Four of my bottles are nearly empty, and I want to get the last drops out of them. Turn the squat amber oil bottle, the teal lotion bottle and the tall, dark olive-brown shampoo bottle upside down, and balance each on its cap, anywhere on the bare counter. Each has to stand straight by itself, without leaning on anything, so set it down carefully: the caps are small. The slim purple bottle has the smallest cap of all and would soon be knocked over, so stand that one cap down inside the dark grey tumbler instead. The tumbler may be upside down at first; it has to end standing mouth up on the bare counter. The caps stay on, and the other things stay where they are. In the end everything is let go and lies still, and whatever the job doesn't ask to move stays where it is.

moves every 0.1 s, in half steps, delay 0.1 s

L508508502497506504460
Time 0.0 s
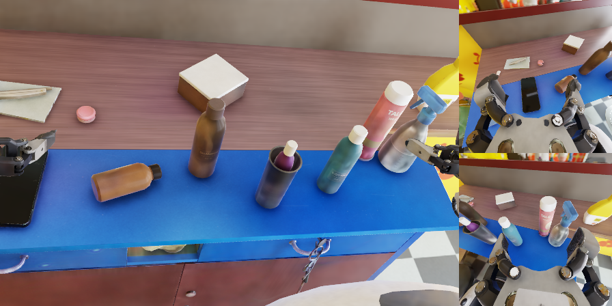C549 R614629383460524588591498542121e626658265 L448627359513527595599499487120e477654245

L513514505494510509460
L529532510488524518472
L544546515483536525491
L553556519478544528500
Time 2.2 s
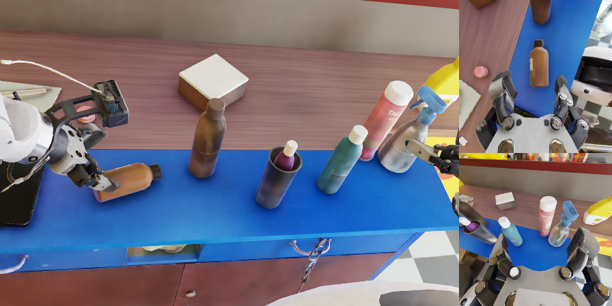C549 R614629383460524588591498542121e626658265 L482661369558574535546506411080e437629270

L546560516487500501500e516502532
L544558513490500500500e513498527
L532548513
L523532509498500500487
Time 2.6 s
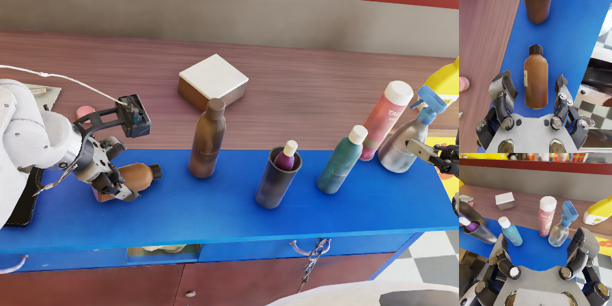C549 R614629383460524588591498542121e626658265 L489671371557576530546501411080e440629274

L515518505498500500487
L505510503500500500460e487484505
L504504503500500498465e479476504
L496504499500500502477
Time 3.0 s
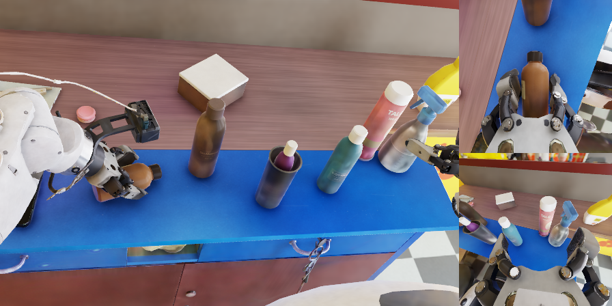C549 R614629383460524588591498542121e626658265 L493675373558576530546500411056e442630276

L496504499500500502481
L498502498500500500481
L498502498500500500481
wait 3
L496486497496498497490
L495470497495494495490
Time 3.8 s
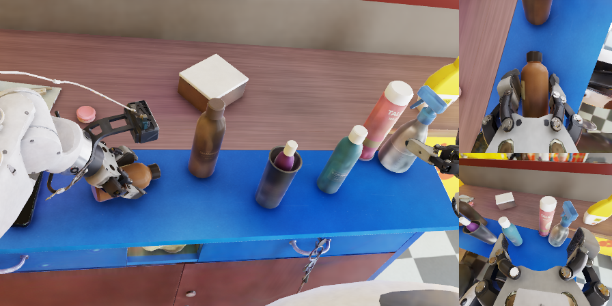C549 R614629383460524588591498542121e626658265 L492675372558576529546499411053e440628276

L486454491484476478490
L479446481471460461490
L468464475458446457490e468484459
L473476474451440453490
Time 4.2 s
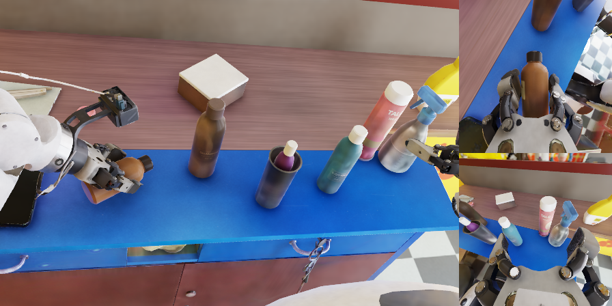C549 R614629383460524588591498542121e626658265 L489667369566569530562474426053e436625272

L480484477448438454490
L488484481446434456490
L499484485446436456490
L504486491448436456490
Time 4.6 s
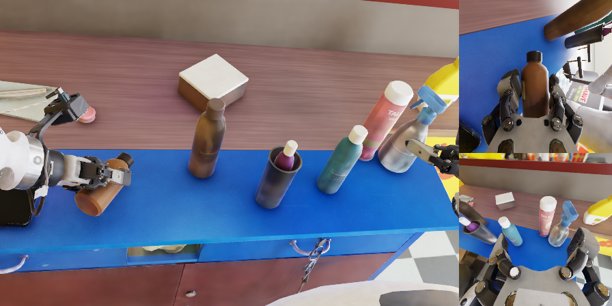C549 R614629383460524588591498542121e626658265 L485665365571560536570435472053e432625263

L507488495448436456490
L509488496446436454490
L514488501444438454490e541552468
L518490504444440454490e560564478
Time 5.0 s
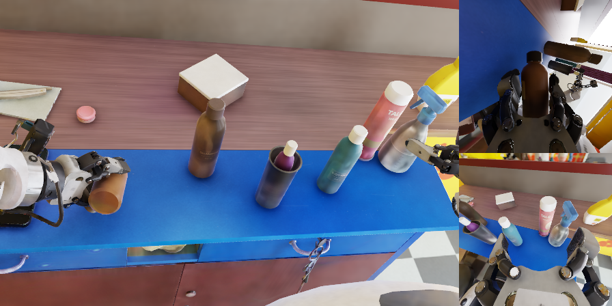C549 R614629383460524588591498542121e626658265 L485664364568555548538417541053e434630254

L517484508453448460490
L513484507460458467490
L512482511463462472490
L509492508464466478490
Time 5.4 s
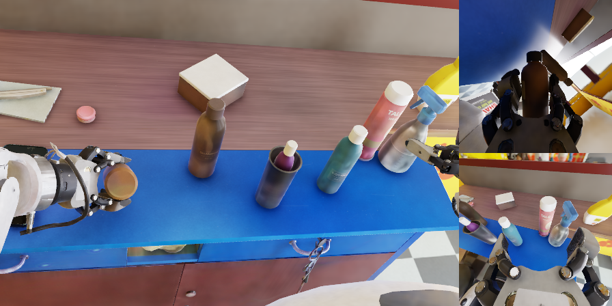C549 R614629383460524588591498542121e626658265 L488663364565554553498431572053e443639252

L509496506458462475490
L513494505453458472490e500498512
L515494505447454469490e505502517
L519494508442448465490
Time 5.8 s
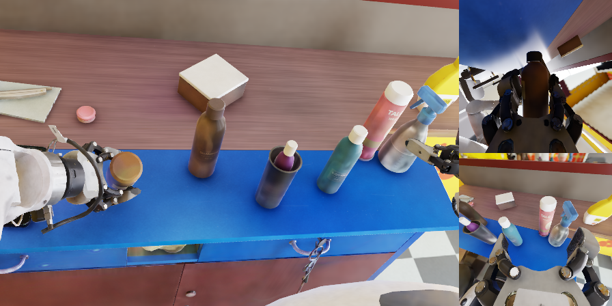C549 R614629383460524588591498542121e626658265 L489662366560558555464458583053e440636253

L517500506445452468490
L518504504455460472490e502498521
L513506505477478485490e501500513
L507512504491490494490
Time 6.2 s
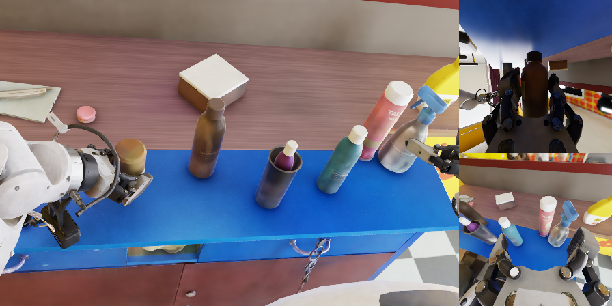C549 R614629383460524588591498542121e626658265 L491663367555565552434496575053e441636257

L505506503497496495490
hold
L502496500
L504494501
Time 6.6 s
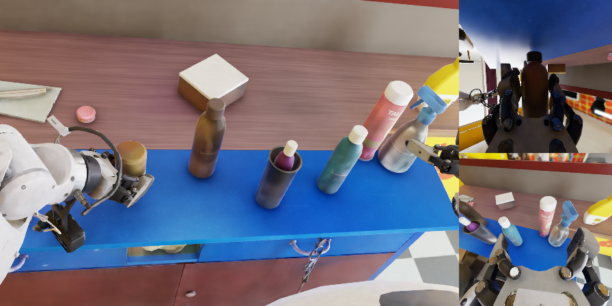C549 R614629383460524588591498542121e626658265 L492665367555565552431500573053e441637257

L502494500
L502494502
L502496502
hold
hold
